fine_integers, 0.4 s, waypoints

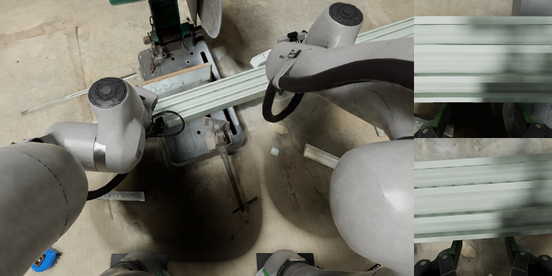R 572 -260 101, 8 1 -100, 32 -95 1, 64. L 396 201 96, 6 3 -100, 40 -92 -1, 90. Camera 157 12 828, 32 0 -95, 0 -100 0
57153,-25986,10146,30969,5114,1227,6435,39588,20073,9574,-30542,-6327,-1008,9041

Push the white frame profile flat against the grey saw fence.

59293,-25166,10498,31070,5175,1413,6450,43643,21115,9947,-30497,-6612,-1289,9024
